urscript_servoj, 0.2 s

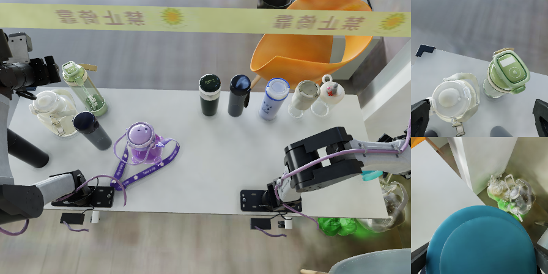R joints -81 83 61 -36 -23 -32, 125 -651 187, 47 -41 -78, -66 -75 -1, 72. L joints 14 64 76 -58 0 0, 289 382 328, 67 16 -72, 24 -97 0, 90. Camera -177 -99 926, 42 1 -91, 3 -100 0
servoj([-1.4059, 1.4411, 1.0623, -0.6333, -0.4079, -0.5625]) # right
rq_move(50) # right
servoj([0.2423, 1.1143, 1.3294, -1.0182, 0.0000, -0.0032]) # left
rq_move(0) # left

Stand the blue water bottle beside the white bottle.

servoj([-1.2878, 1.4761, 1.1813, -0.6922, -0.3789, -0.5014]) # right
rq_move(164) # right
